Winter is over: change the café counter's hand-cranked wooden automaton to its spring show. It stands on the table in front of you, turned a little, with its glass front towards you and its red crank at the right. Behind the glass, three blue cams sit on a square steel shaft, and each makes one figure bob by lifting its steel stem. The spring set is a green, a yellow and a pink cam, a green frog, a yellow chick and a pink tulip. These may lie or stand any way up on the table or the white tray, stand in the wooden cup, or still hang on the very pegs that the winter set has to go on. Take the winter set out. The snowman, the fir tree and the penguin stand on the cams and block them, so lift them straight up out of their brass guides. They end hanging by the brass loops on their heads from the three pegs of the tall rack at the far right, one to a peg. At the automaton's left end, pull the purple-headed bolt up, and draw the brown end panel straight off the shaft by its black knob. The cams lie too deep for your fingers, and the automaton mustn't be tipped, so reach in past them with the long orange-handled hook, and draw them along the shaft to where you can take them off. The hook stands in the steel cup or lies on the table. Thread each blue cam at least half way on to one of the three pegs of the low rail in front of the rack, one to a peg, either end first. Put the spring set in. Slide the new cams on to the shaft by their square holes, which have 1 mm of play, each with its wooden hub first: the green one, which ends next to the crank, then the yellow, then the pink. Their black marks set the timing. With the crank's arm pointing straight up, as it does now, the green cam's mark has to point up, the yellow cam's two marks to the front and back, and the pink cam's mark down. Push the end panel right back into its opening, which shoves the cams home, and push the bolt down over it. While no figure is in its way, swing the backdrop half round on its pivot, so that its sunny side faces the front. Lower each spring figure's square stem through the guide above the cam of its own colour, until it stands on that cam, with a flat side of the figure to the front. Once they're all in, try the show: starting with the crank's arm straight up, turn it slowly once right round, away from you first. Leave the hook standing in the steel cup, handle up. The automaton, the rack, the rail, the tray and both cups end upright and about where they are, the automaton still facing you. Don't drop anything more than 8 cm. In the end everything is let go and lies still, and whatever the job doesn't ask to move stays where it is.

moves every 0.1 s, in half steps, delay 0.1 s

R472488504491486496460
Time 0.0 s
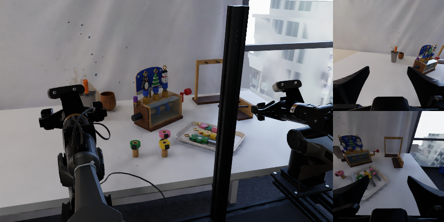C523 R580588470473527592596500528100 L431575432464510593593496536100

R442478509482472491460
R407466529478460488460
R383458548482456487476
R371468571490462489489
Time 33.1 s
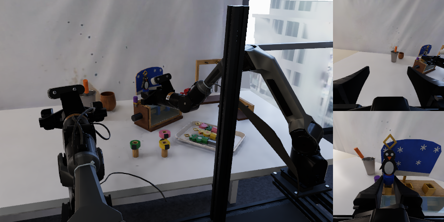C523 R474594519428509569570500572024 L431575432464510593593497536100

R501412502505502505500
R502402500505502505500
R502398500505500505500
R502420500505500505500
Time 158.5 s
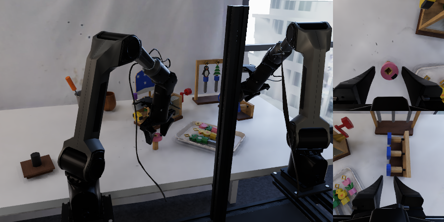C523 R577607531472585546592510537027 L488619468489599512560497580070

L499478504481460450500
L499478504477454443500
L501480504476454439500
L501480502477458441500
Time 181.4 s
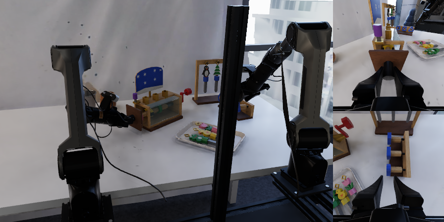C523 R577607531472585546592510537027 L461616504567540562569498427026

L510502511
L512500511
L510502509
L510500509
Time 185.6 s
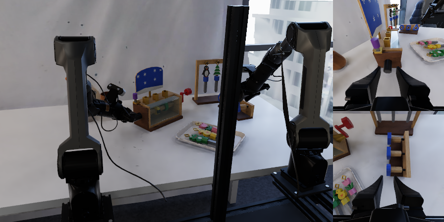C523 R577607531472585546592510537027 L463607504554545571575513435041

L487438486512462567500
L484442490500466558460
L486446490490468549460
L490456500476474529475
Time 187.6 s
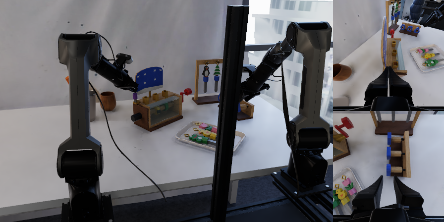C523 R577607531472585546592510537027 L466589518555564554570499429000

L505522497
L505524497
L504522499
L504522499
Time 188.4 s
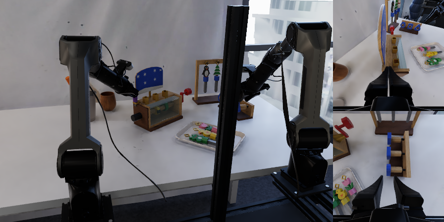C523 R577607531472585546592510537027 L466595518556563554570499428000

L503506495
L505506495
L505506495
L503506495
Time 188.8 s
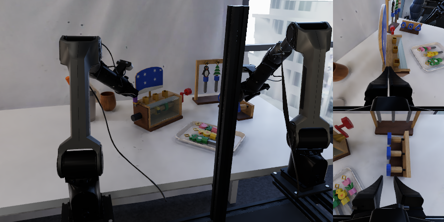C523 R577607531472585546592510537027 L466595518556563554570499428000

L503504497
L503504497
L503504497
L501504496
L501504496
L503504497
L503504497
L503504497
L501502496
hold
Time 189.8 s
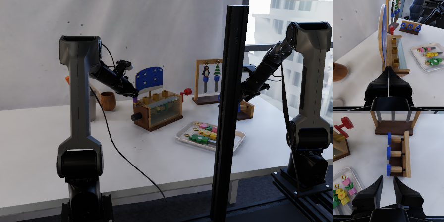C523 R577607531472585546592510537027 L467595518556563554570499428000

hold
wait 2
L495482497
L489462493
L472444497502496500500
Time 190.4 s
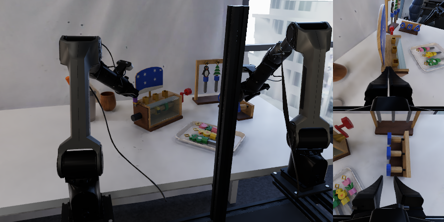C523 R577607531472585546592510537027 L467595517557563553569497428000

L453428505508494502500
L423410529513484505500
L404398549517478506500
L440400568510478509500
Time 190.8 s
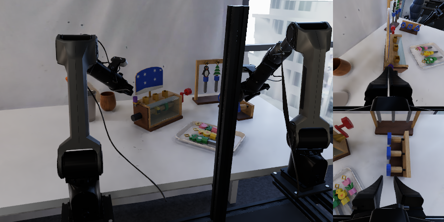C523 R577607531472585546592510537027 L460590517555564553571496430000

L485410579500482508500
L539436577492488508500
L578458568485492509500
L576470552490492508500
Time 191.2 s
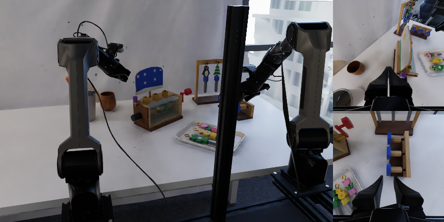C523 R577607531472585546592510537027 L457581528547569555577498436000

L558472539495490505500
L529468526501490502500
L507462520508492502500
L498460516510494500500
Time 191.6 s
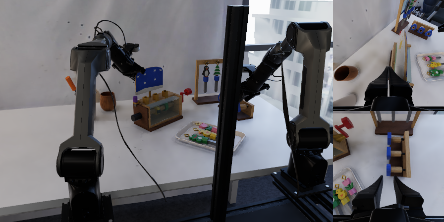C523 R577607531472585546592510537027 L467584532544576549578495438000

L499458514513496499500
L499458514513498499500
L499460514513498499500
L499462512511498498500
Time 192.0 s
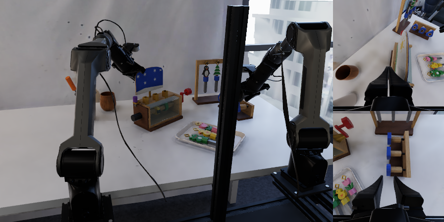C523 R577607531472585546592510537027 L467583533543576549579495439000

L500472508508498500500
L501480506506498499500
L501486504
L500492502
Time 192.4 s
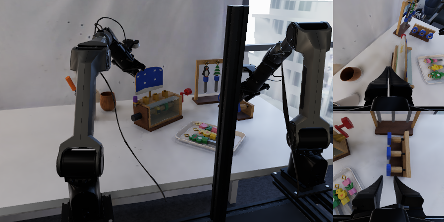C523 R577607531472585546592510537027 L467580534543574552579497439000

hold
hold
hold
hold
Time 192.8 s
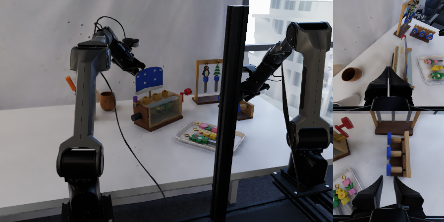C523 R577607531472585546592510537027 L467579534542573553579498439000

hold
L507502481
L511502462
L520504451500498500500
L530506452500496500500
L541508459500488500500
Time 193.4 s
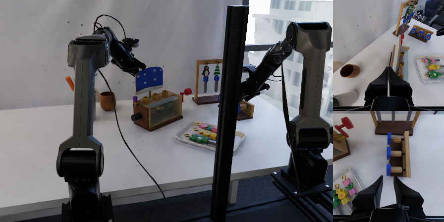C523 R577607531472585546592510537027 L468578528542573554581497441000

L548508462498478500500
L554508474498470500500
L556508481498468501500
L555510493498466501500
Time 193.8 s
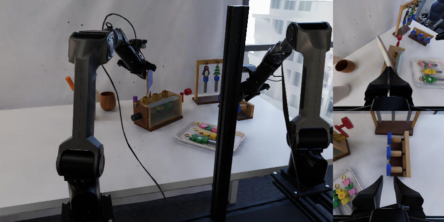C523 R577607531472585546592510537027 L476578523535573559588497452000

L555510503498466501500
L552510515498466501500
L547506526498466501500
L540506541500466502500
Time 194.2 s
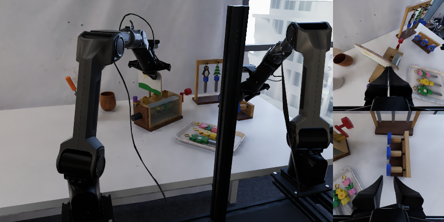C523 R577607531473585546592510537027 L486577522523573564595497470000

L532508547498464501500
L519510548498464501500
L511512548497466503500
L500514533497478505500
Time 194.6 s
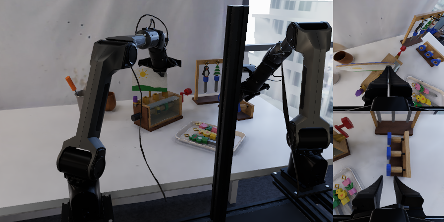C523 R577607531473585546592510537027 L492577530511573568599495489000

L493512529497482505500
L491512529497484505500
L490510524497486505500
L487512519497488505500
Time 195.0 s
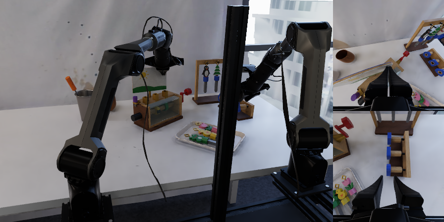C523 R577607531473585546592510537027 L493577535504573568600495500000

L486512517497492505500
L486512517499494506500
L484512515499496506500
L484512515499496506500
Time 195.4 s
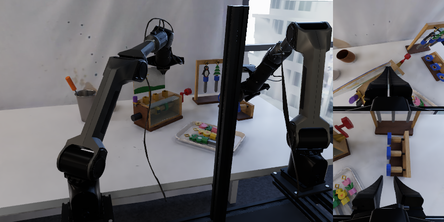C523 R577607531473585546592510537027 L493577538501573568600495504000

L482510516497498505500
L480510516497498505500
L479512509496498507500
L483514504497498505500
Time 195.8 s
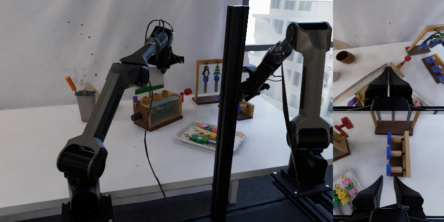C523 R577607531473585546592510537027 L492577540501573569600495504000

L485514503497498505500
L485514503497498505500
L485512503497498505500
L485514503497500505500
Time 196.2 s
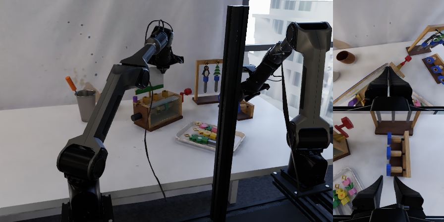C523 R577607531473585546592510537027 L492577540500573569600495505000

L485512501
L489508502
L494502501
L498494501
